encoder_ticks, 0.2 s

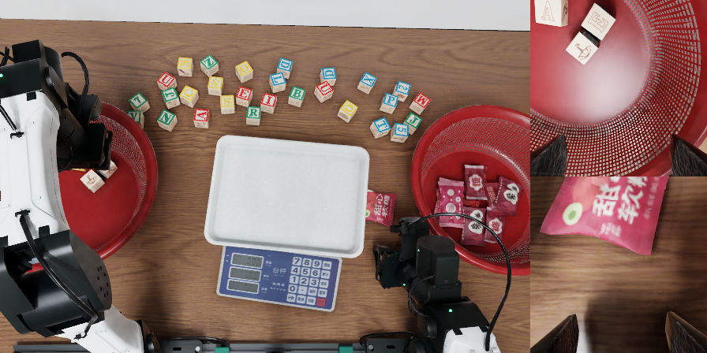R joints 6 45 4 -10 -5 6, 206 -215 19, 62 14 -77, 7 -99 -13, 53. L joints 16 104 98 -85 0 16, 320 343 185, -1 0 -100, 0 -100 0, 62. Camera 27 70 913, 35 -4 -94, -1 -100 4
2121,2561,2089,1937,1986,2115,53,2225,3236,3168,1086,2050,2232,62

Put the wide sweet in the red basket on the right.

2144,2584,2094,2002,2012,2139,58,2225,3236,3168,1086,2050,2232,62
